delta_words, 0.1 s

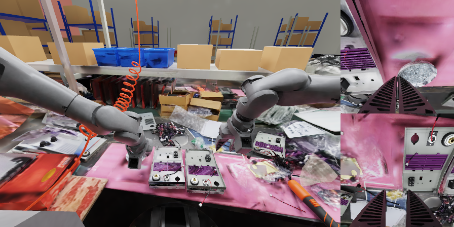R 250 431 492, 2 92 39, -100 0 5, 53. L -124 507 531, 0 83 56, -100 -4 7, 3. Base. Camera 557, 0 46 89, 100 0 0

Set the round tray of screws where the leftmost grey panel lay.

R right 0 tipaway 0 open 1 L left 7 down 19 near 30 tipnear 1 ccw 2 tipright 2 close 3 B500500500
